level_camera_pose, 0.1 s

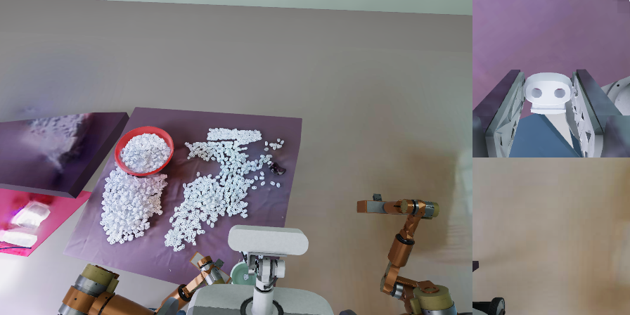R 543 1195 391, 2 96 29, 100 0 -7, 84. L -83 1277 146, 5 100 -3, 81 -5 -58, 21. Camera 1358, 0 89 46, 100 0 0
R636799348502596529600500493084 L479819286505600497581495442021

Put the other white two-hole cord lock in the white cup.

L501815285503600498565496424009
